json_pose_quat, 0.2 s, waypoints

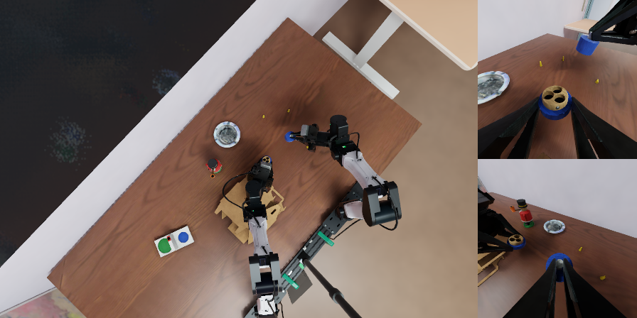R 369 -333 161, 80 46 -38, 51 -86 5, 11. L 384 -185 106, 34 -86 -38, -91 -40 9, 42. Camera 358 -5 1345, 10 -9 -99, -75 -66 -1
{"right": {"position": [0.369, -0.333, 0.161], "rotation": [0.129, -0.797, -0.233, -0.542], "gripper": 0.011}, "left": {"position": [0.384, -0.185, 0.106], "rotation": [0.336, 0.709, -0.432, 0.446], "gripper": 0.042}}

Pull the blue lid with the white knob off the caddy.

{"right": {"position": [0.362, -0.368, 0.122], "rotation": [0.111, -0.830, -0.157, -0.524], "gripper": 0.000}, "left": {"position": [0.405, -0.221, 0.107], "rotation": [0.288, 0.736, -0.389, 0.473], "gripper": 0.031}}
